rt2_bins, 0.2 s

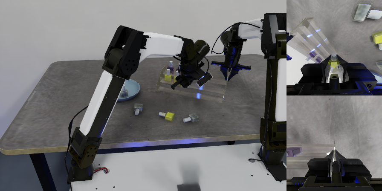R 417 -314 79, 17 -8 -98, -46 -89 0, 4. L 343 -102 104, 48 -19 -86, -39 83 -40, 15. Camera -478 156 581, 84 -7 -53, -9 -100 -1

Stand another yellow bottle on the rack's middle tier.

0 128 128 128 128 128 128 255 134 126 133 108 129 150 255
